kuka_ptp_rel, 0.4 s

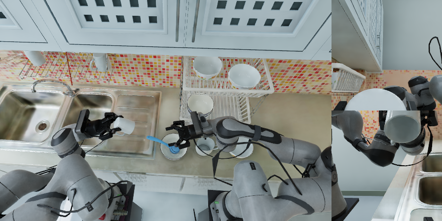R joints 96 -88 -115 -160 -14 154 -97, 282 19 202, -23 97 -10, 97 22 -11, 88. L joints -47 -83 114 -157 -11 108 116, 287 235 318, 3 -92 40, -100 -3 1, 59. Camera -114 -17 1105, 52 5 -85, 7 -100 -2

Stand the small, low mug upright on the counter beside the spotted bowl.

R: PTP_REL {A1 5.88, A2 0.68, A3 5.95, A4 -1.35, A5 6.08, A6 7.05, A7 5.35}
R: GRIP(88.0)
L: PTP_REL {A1 -2.50, A2 0.18, A3 1.62, A4 0.24, A5 -0.23, A6 -0.83, A7 2.01}
L: GRIP(18.8)
